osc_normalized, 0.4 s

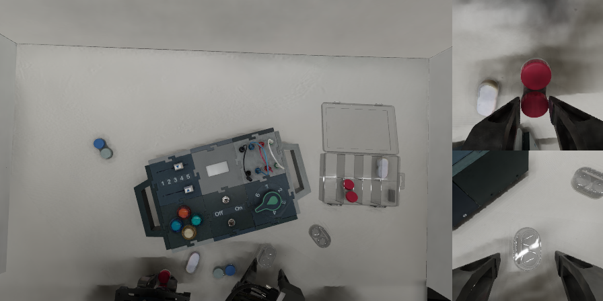R 148 -106 51, 45 -21 -87, -42 -91 0, 63. L 127 146 56, 1 -1 -100, 12 99 -1, 27. Camera 420 9 631, 3 -2 -100, 1 -100 2

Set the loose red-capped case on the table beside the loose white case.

[0.000, 0.000, 0.000, 0.000, 0.000, 0.000, -0.84, -0.031, -0.028, -0.039, -0.004, -0.003, -0.127, 0.57]
